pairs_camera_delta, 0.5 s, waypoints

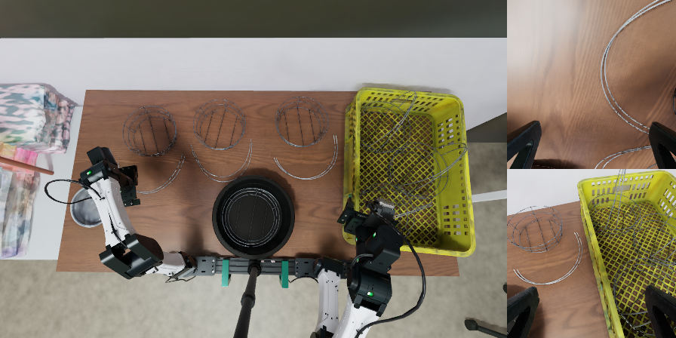R 322 108 754, 25 -64 73, 95 29 -8, 90. L -428 74 942, -6 25 97, -18 -95 24, 90. Camera 1102, -1 -22 -98

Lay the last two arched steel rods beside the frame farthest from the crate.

R: position x=+0 y=+0 z=+0 rotation rx=+0.0 ry=+0.0 rz=+0.1 grip=+1 | L: position x=+0 y=-2 z=-5 rotation rx=+0.6 ry=-0.2 rz=+0.8 grip=+1
